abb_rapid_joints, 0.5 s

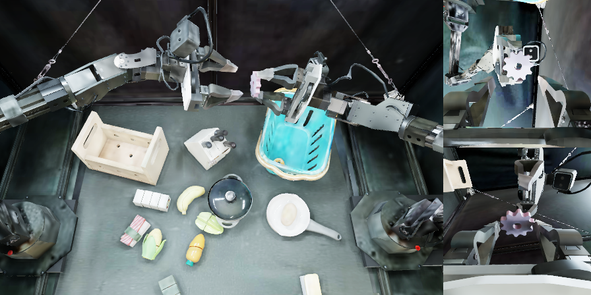R joints -51 -14 44 133 47 -44, 245 -97 331, 29 95 8, 8 -11 99, 51. L joints 35 4 3 -72 30 77, 239 -44 350, 8 -96 -25, 100 10 -3, 62. Camera -160 -5 850, 44 -2 -90, -1 -100 1
T_ROB_R: MoveAbsJ [-50.7,-14.1,43.6,133.0,47.1,-43.6], vmax, fine, tool0;
T_ROB_R: g_MoveTo 51.5;
T_ROB_L: MoveAbsJ [35.5,4.0,3.2,-72.2,29.6,76.5], vmax, fine, tool0;
T_ROB_L: g_MoveTo 61.6;

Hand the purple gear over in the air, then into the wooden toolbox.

T_ROB_R: MoveAbsJ [-50.0,-13.4,42.4,134.1,47.2,-45.4], vmax, fine, tool0;
T_ROB_R: g_MoveTo 37.2;
T_ROB_L: g_MoveTo 61.5;
